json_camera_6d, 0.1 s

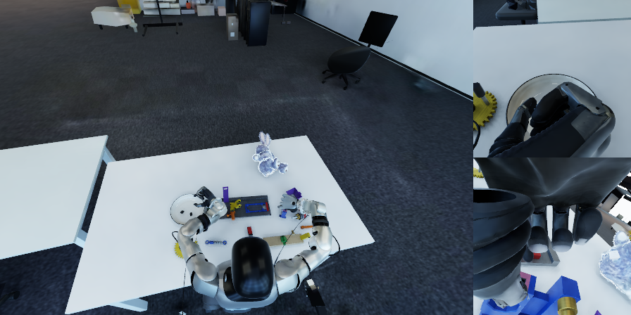R 252 256 1019, 9 45 89, 96 20 -19, 29, tips 6 -76 135, 5 -117 133, 13 -77 86, 27 -80 86, 39 -82 70. L -209 214 998, -91 37 21, -14 -73 67, 41, tips 6 67 136, 2 120 134, 10 78 85, 25 81 82, 38 84 71. Camera 1011, 2 -66 -75
{"right": {"position": [0.252, 0.256, 1.019], "rotation": [0.266, -0.869, 0.417, 0.960, 0.201, -0.194], "gripper": 0.029, "thumb": [0.006, -0.076, 0.135], "index": [0.005, -0.117, 0.133], "middle": [0.013, -0.077, 0.086], "ring": [0.027, -0.080, 0.086], "little": [0.039, -0.082, 0.070]}, "left": {"position": [-0.209, 0.214, 0.998], "rotation": [-0.398, -0.577, -0.713, -0.139, -0.730, 0.669], "gripper": 0.041, "thumb": [0.006, 0.067, 0.136], "index": [0.002, 0.120, 0.134], "middle": [0.010, 0.078, 0.085], "ring": [0.025, 0.081, 0.082], "little": [0.038, 0.084, 0.071]}}

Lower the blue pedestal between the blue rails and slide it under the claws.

{"right": {"position": [0.254, 0.255, 1.019], "rotation": [0.274, -0.869, 0.412, 0.958, 0.209, -0.197], "gripper": 0.033, "thumb": [0.006, -0.076, 0.135], "index": [0.006, -0.117, 0.133], "middle": [0.013, -0.077, 0.086], "ring": [0.028, -0.080, 0.086], "little": [0.039, -0.082, 0.070]}, "left": {"position": [-0.209, 0.214, 0.998], "rotation": [-0.398, -0.579, -0.712, -0.139, -0.729, 0.670], "gripper": 0.045, "thumb": [0.006, 0.067, 0.136], "index": [0.003, 0.119, 0.134], "middle": [0.010, 0.078, 0.085], "ring": [0.025, 0.081, 0.082], "little": [0.038, 0.084, 0.071]}}
